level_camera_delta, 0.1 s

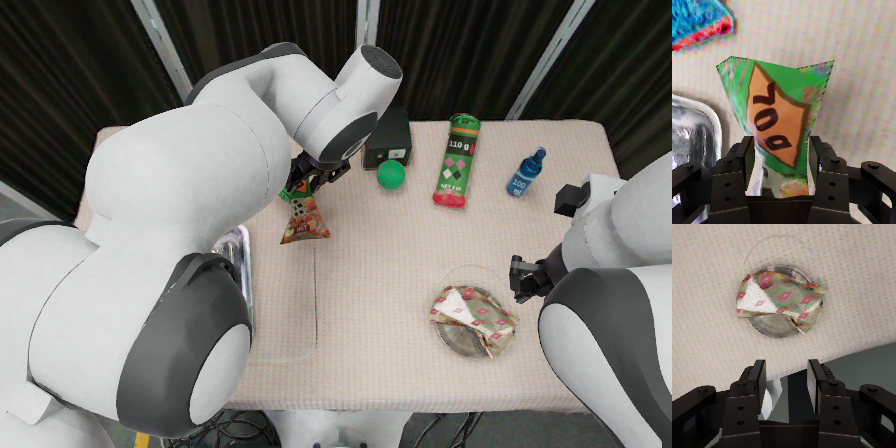R 278 580 141, 0 100 -2, 95 0 -30, 30. L -59 766 410, -39 92 -11, 88 40 24, 38. Camera 879, 1 92 39, 100 -1 0

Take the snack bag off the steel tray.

R501503507502480500501 L529526531500497503462
